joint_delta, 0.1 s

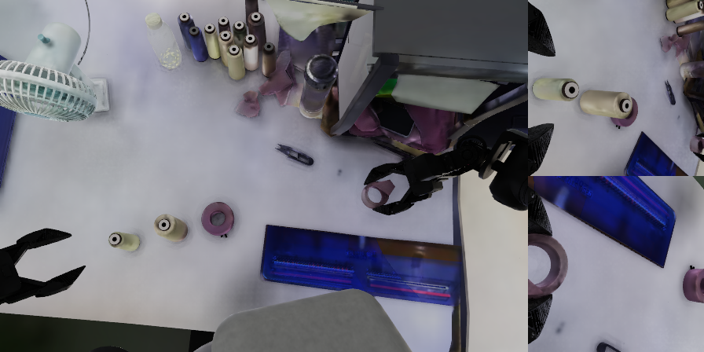R joints 84 -130 -39 -76 -48 -32 52, 386 -211 68, -22 63 -75, 94 33 0, 60. L joints 53 26 62 -121 18 10 -87, 195 430 182, 44 -63 -64, -82 -57 0, 69. Camera 182 38 980, 25 2 -97, 8 -100 0

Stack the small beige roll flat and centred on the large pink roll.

R450508508420503553480458 L500500500500500500500501
